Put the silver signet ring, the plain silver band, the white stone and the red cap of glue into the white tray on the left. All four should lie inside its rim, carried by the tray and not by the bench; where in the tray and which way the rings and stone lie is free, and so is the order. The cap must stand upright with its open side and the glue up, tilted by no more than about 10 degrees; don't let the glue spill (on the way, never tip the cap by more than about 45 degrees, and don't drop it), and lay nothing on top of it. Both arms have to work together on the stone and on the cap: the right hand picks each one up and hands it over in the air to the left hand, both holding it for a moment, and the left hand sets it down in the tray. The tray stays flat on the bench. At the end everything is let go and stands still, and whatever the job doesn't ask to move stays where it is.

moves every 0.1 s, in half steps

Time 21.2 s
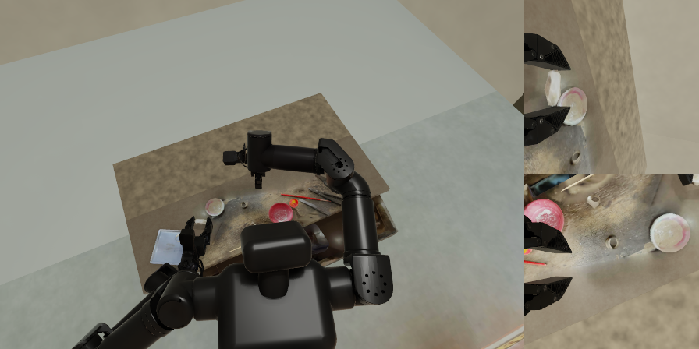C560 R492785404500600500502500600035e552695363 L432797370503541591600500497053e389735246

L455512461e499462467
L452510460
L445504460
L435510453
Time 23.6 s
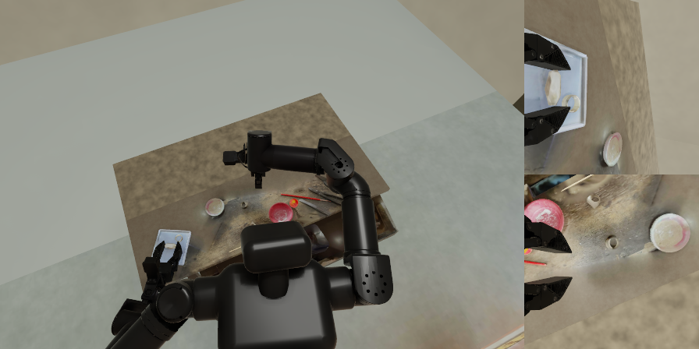C560 R492785404500600500502500600035e552695363 L403809349502543590600500497053e394724231

L498496504
L500498503
hold
hold
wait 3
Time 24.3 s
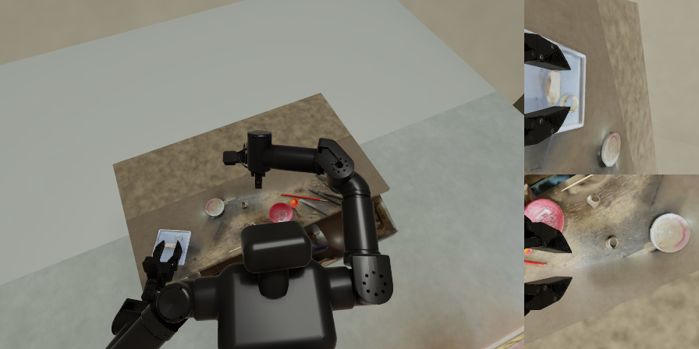C560 R492785404500600500502500600035e552695363 L403808350502542591600500498053e394724231

R503502498500496500500 L500498500500500500514
R509504496500494500500 L500496500500500500513
R520508493500488500500 L500496500500500500511
R525508494500484500500 L500496500500500500505
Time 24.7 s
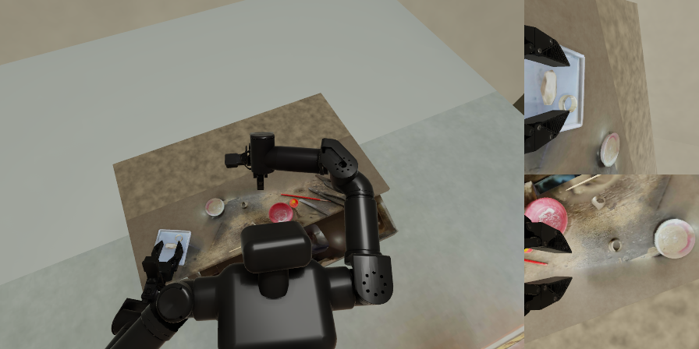C560 R494787403500600500495500600035e556695363 L403808350502542591600500498064e394723231

R534512493500478500500 L500480500
R539514492500476500500 L500464500
R542516490499476498505 L524454503497504502500
R539514490500476497505 L545454505494508502500
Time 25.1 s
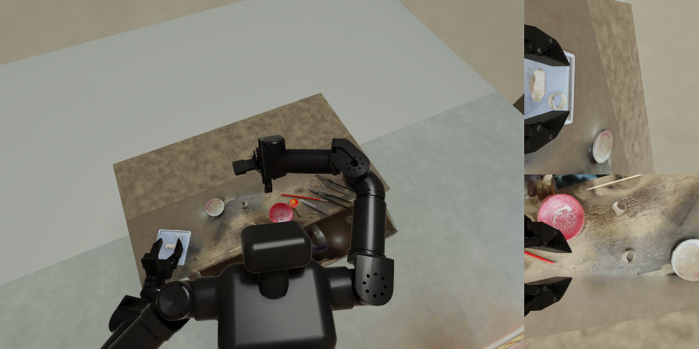C560 R501790402500600500478500598037e564693363 L406801351503543590600500497065e393718230

R529510492502484499500 L545462505496508501500
R524508493500486500500e532506497 L550484509494510502500e494488502
R525508494500484500500e534508496 L564498511491514504500e489500512
R526514489498482501500 L574494519491518504500
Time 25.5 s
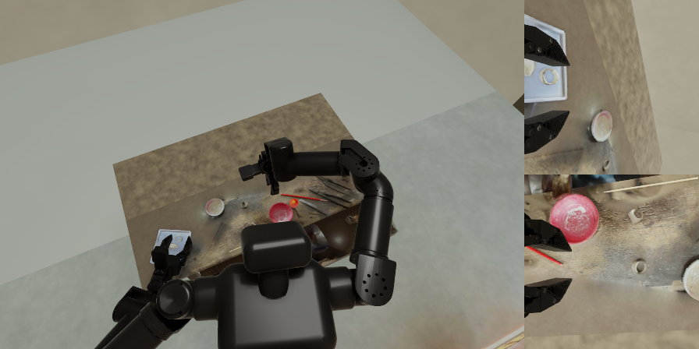C560 R506791400500600500467500594039e571693362 L417798353509548587599502489065e390715232

R517510493500488500500 L549494514496512501500
R520508493499490498500 L549496514496512501493
R520506493500486500500 L562502515492514503493
R529510492500484500500 L578496521492518503494
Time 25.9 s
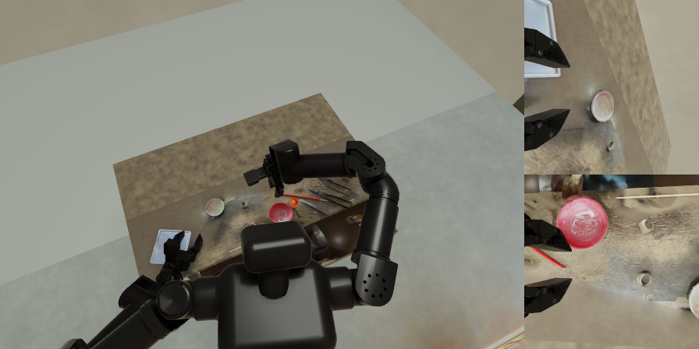C560 R510793399500600500458500591039e575693361 L428798356516553583598503480060e386716238

R519506496500488500500 L551494513496512501500e489514522
R519506496499488498505 L550494516495512503494e490518524
R523508494500484500505 L560500516492514503495
R529510492500484500500 L578492524494520502500
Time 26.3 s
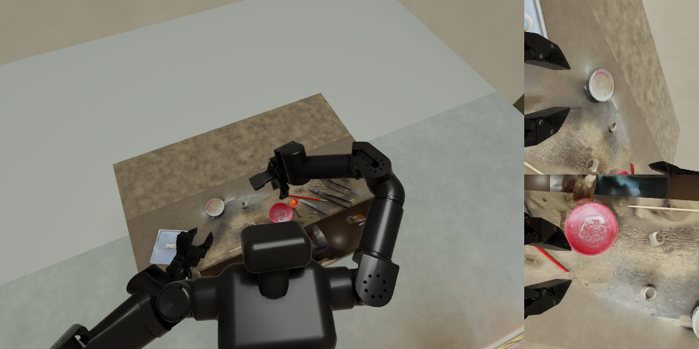C560 R514795398499600500449500586043e580692360 L439799358522558578596503471054e382719245

R521506495500490500500 L549494517497512502500
R519506496500490500500 L551494518497512502494
R523508494500486500500 L565500516492514503494
R529512492499484498500 L578492524492520503495
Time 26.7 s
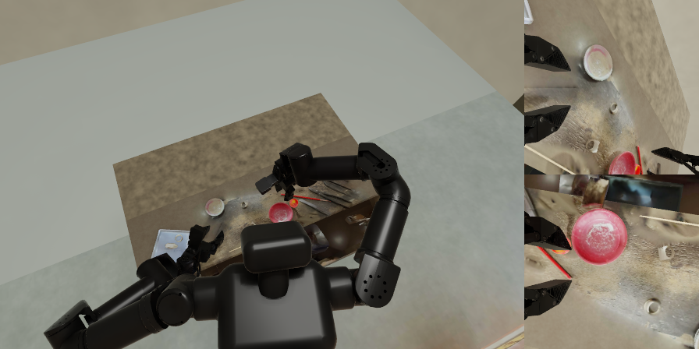C560 R518797396499600500441500581044e584692359 L451800359528564572593502463049e378723257

R518506495500488497500 L549488522500514503500
R518506495502488499500 L546484527500512503500e503538539
R521508492500484500500 L561496521492514503500
R530512494500484500500 L576484535497518502500
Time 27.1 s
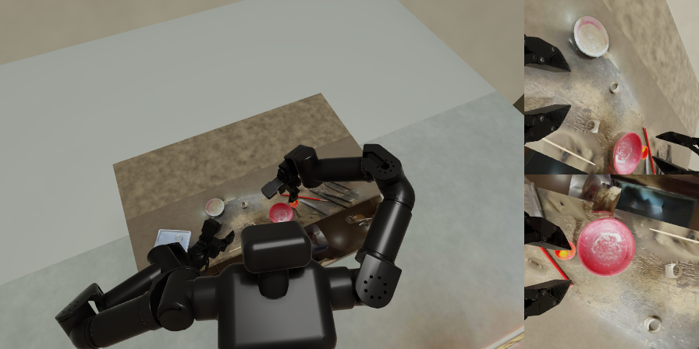C560 R522799395500600500433500574044e587692358 L462802361533569564588502453048e379731267

R519506496500490500500 L551478535503510500500
R518506495500490500500 L552478532502510499500
R521510495500486500500 L562492522494514502500
R525512494499486498500 L570488529496514501500
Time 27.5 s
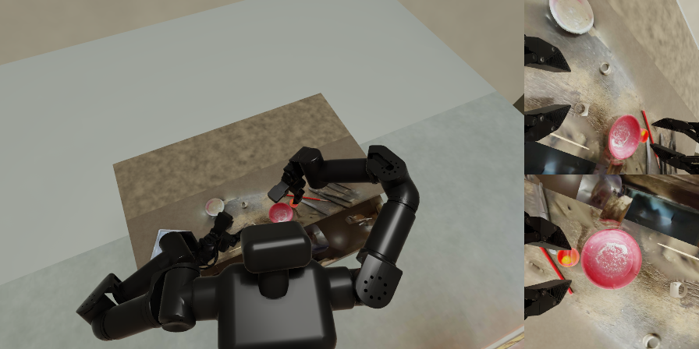C560 R526801394500600500426500568044e590692357 L473801364537572558584501445048e385744275

R518508497500490500500 L552482532500510500500
R512510499500492500500e514512495 L541492523499506498500
R512512499500492500500e510514498 L536502516500504500500
R508514494498494501500 L534506510500504500500
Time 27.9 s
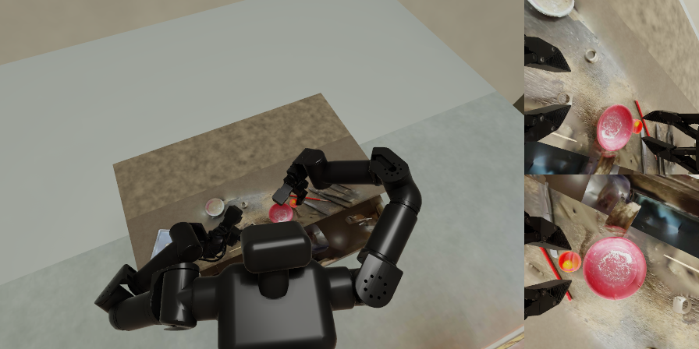C560 R528802393500600500422500563044e592693356 L480801368539573555581501441048e392752283

R508510497500494500500 L527506508499504498500
R506510498 L520504508499504498500
R504508499 L516504506
R504506499500498500500 L513504505498502501500e520518508
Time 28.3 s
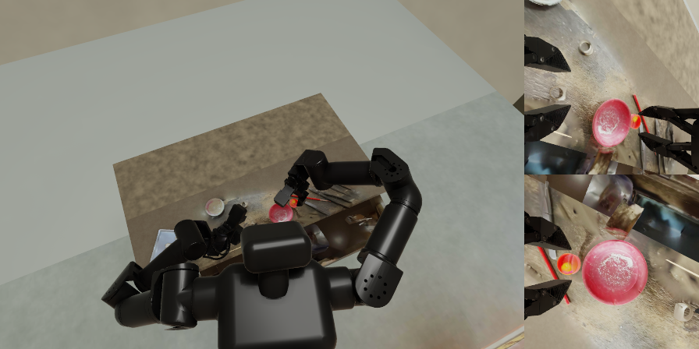C560 R529804393500600500421500561044e593694356 L484802368541574554580500439048e395755286

R504506499500496500500 L512504504e520516508
R504506499 L515500507
R504506499500498500500 L513502505500502500500
R504504499 L511504502
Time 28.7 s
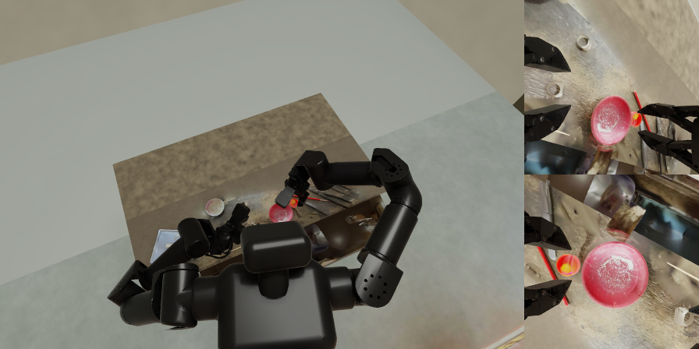C560 R530805393500600500420500559044e593694355 L486803369541574553579500439048e398758287

R503504500 L505500504
hold
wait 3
R500510503 L502510499
R500518503 L502520499
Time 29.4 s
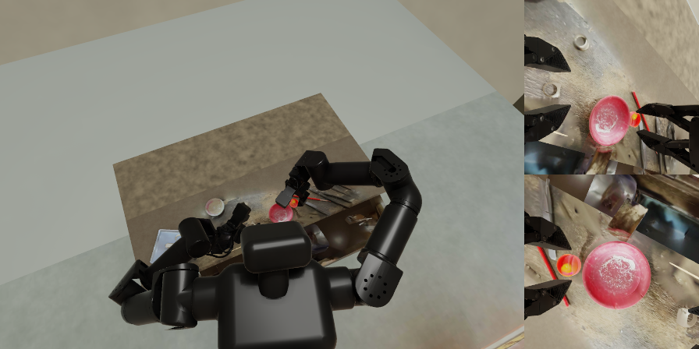C560 R530806393500600500420499560044e593695356 L487804370541574553579500439048e398758288

R500516500 L502518496
R500514500 L501516494
R498512501 L500514497
R499514498 L499516496
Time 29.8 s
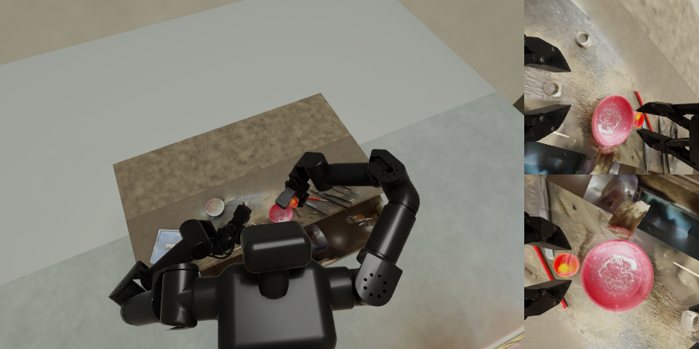C560 R530809394500600500420499560044e592696356 L487807370541574553579500439048e398758287

R499512498 L498516497
R500512500 L498516497
R500512500 L498516497
R499510498 L499512496500500500495
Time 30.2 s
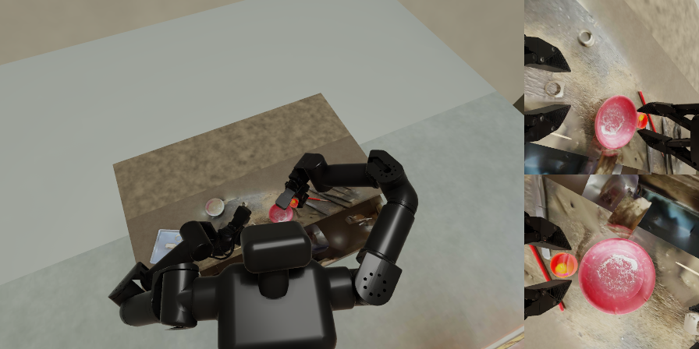C560 R530811394500600500420500560044e591698356 L487809370541574553579500439048e398758286

R499506498 L499508496500500500495
R500502500500498500460 L499504496498502501460
R500500500500498500460 L499502498498500501460
R500500500500500500465 L498500501500500500465
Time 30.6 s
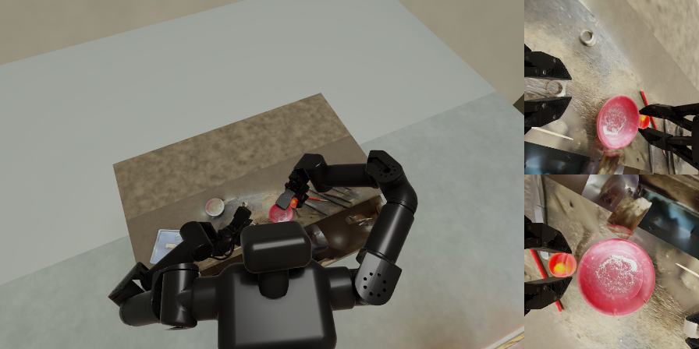C560 R530812393500600500419500559034e591698356 L487810369541574553579500438024e398758286

R500500500500500500467 L500502500499500498477
R500500500500500500467 L499502498500500500477
R499500498500500500467 L499502498500500500477
hold
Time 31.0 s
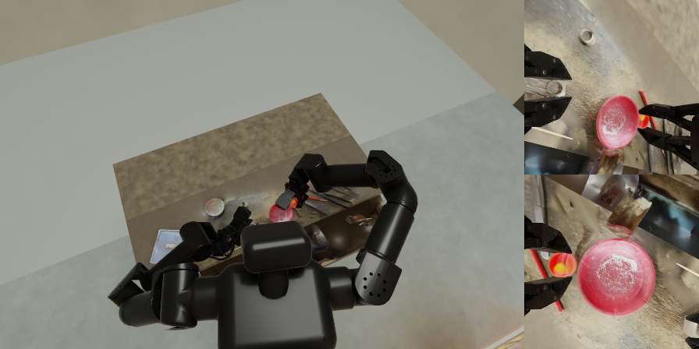C560 R530812393500600500419500559034e591698356 L487810369542574553579500438024e397758286

hold
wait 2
R500494500 L500480500
R500486500 L500460500
R501466502 L472438502502496499490
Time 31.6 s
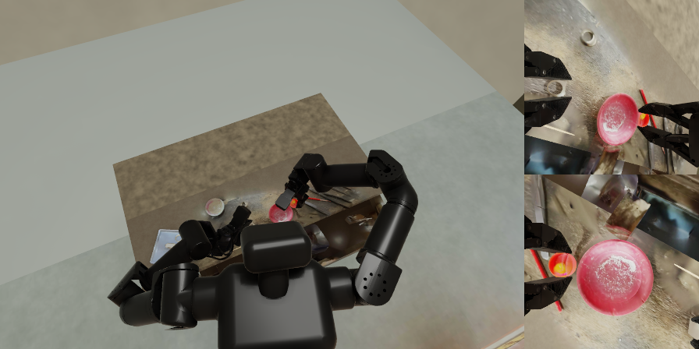C560 R530810393500600500419500559034e591697356 L486805368541575552579499438024e396756286

R500452503 L443428503504490499490
R497456507 L421458499504488502490
R497468507500504500490 L422486494501488502490
R499476506500506500490 L420502488498488501490e460452443
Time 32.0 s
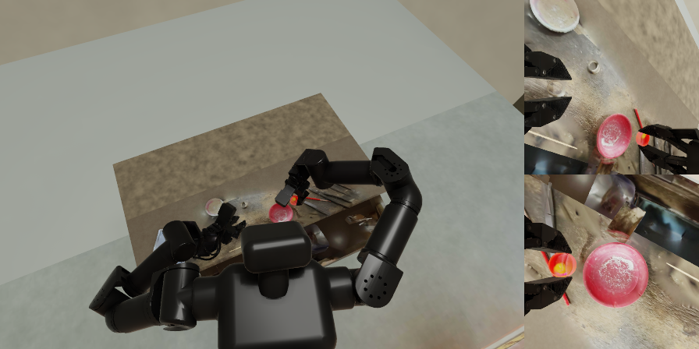C560 R530803393500600499420500560034e593693356 L472798368537574556583500445024e389749280

R498482504 L445504487498492501490e475466457
R495488503500506500490 L445506487498492501490
R493488505500510500490 L438500488500492500490
R489488505501510502490 L422502486500490503490
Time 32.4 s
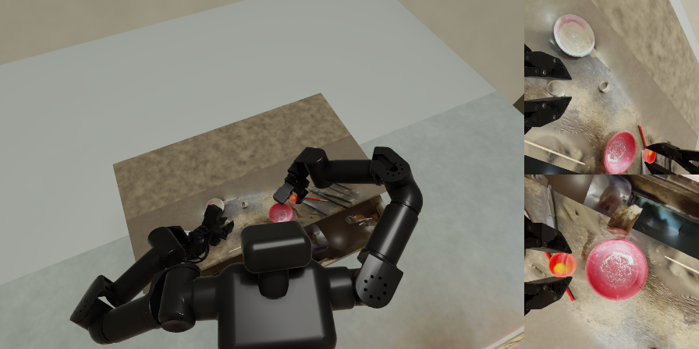C560 R529801394500600500423500564034e592693355 L460797367534573559587500450024e383739271

R491490504 L444508483497492502490
R491492504500506500490 L444508483497492500490e491466455
R489492505500508500490 L436504486499490498490
R485492506502510499490 L424506485498488501490
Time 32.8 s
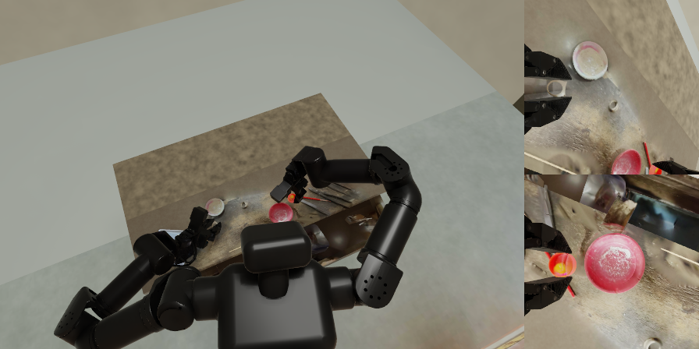C560 R527800394500600500427500568034e591692356 L448797365530574561589500455024e380731262

R489494505502506499490 L447508484497492500490
R487496502500506500490e497510502 L445504487498490501490
R488498504498508501490e497512502 L436502489500488500490
R485498503500508503490 L424502490500488500490
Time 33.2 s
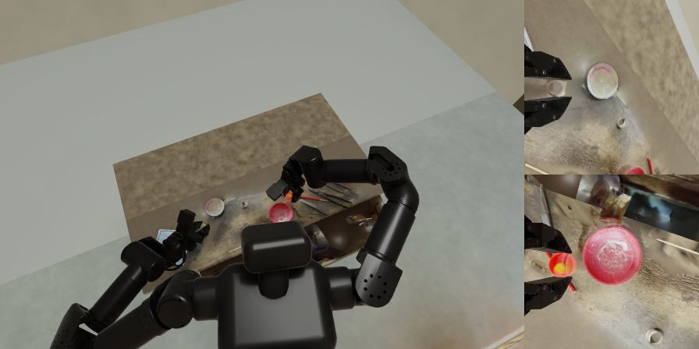C560 R525799395500600500430500571034e590693357 L436798363526574562592500460024e382728252

R491496504500506500490 L443504489499490498490
R488496504500506500490 L443502491500490500490
R486498505500508500490 L434500490500488500490
R486498505500510500490 L421500489500486500490
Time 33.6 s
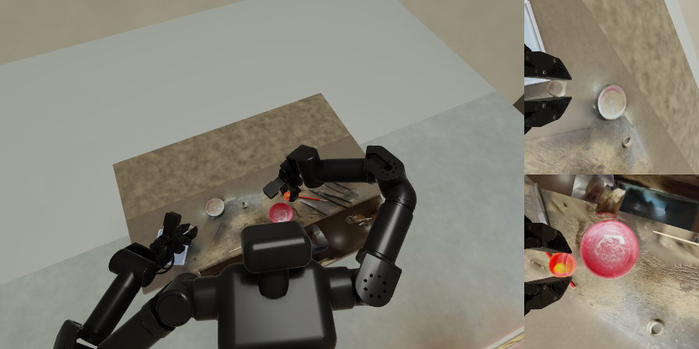C560 R523799396500600500434500575034e588694358 L424798361522574563594500467024e385727245

R490498502500508500490 L444500493500490500490
R488498504501506502490 L442500494500490500490
R486498505501508502490 L434498493500490500490e520504473
R485498503500510500490 L420500490501488502490e524506471
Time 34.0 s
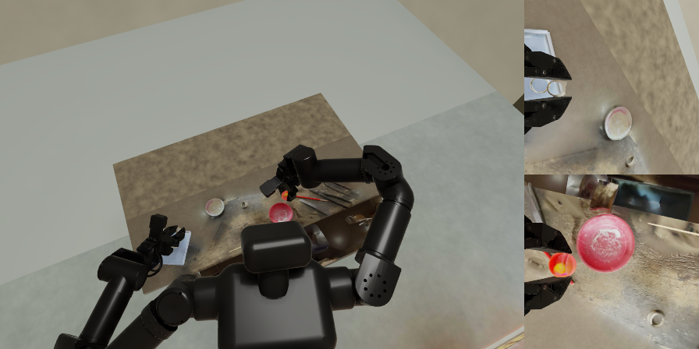C560 R521798396500600500438500579034e586694358 L411799360518574564596500473024e388726239

R488498504500506500490 L445498495502490499490
R486498505500508500490 L451516496
R485498506500512500490 L448534495
R483498504500508500490 L450540491
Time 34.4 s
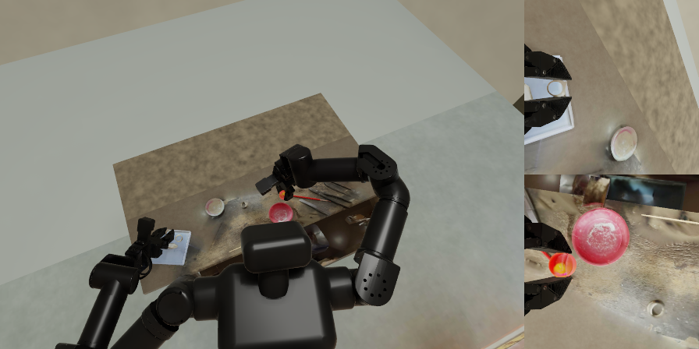C560 R518798397501600500443500582034e583695359 L401803359517574565597500476024e390726237

R482498505500510500490 L477540494
R479498508500514500490 L494540499
R474496508500514503490 L501524502500500500514
R476496507500514503490 L500502503500500500513
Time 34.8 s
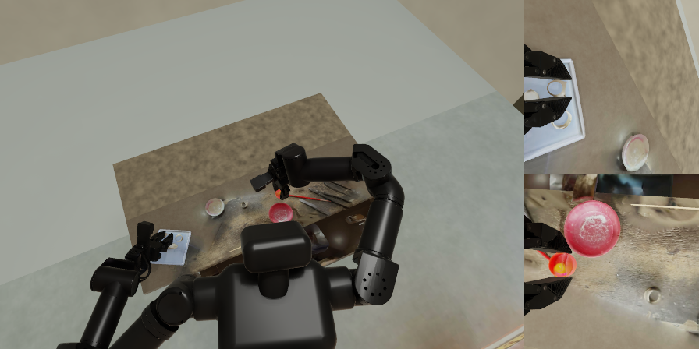C560 R514798398500600500451500587034e579696361 L399809357516575565597500476028e390727238

R477498509500516500490 L499492506501500502511
R475498506500516500490 L501492504501500502505
R475498506501516502490 L502476503
R476496507501514502490 L502460503
